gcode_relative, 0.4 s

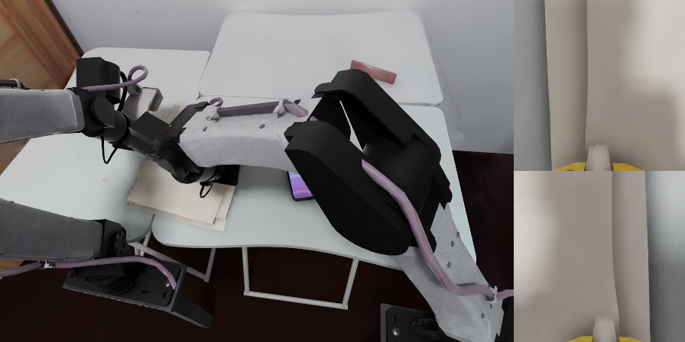R 247 140 36, 57 -4 -82, -4 -100 3, 8. L 282 318 37, 48 -3 -88, -4 -100 1, 9. Camera -77 -30 554, 51 17 -84, 20 -98 -8

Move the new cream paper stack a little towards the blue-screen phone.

T1 G91 G1 X0.3 Y-0.1 Z-0.1 A0.0 B0.0 C0.0 S0.0
T2 G91 G1 X-0.5 Y-0.3 Z-0.6 A-0.1 B0.2 C0.1 S0.0
